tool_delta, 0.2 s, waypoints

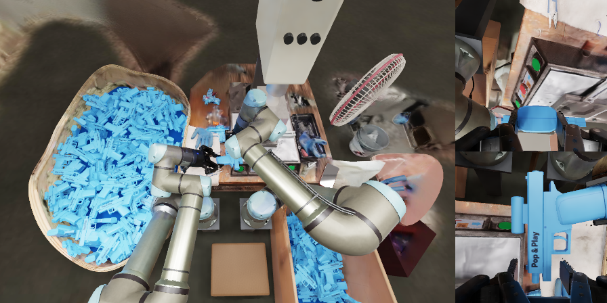R 52 842 479, -21 98 -7, -98 -21 -6, 54. L -23 844 389, 73 64 21, -28 0 96, 46. Camera 1082, 2 89 46, 100 -2 0

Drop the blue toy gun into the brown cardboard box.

R500501529501500500501 L500500500500500500460
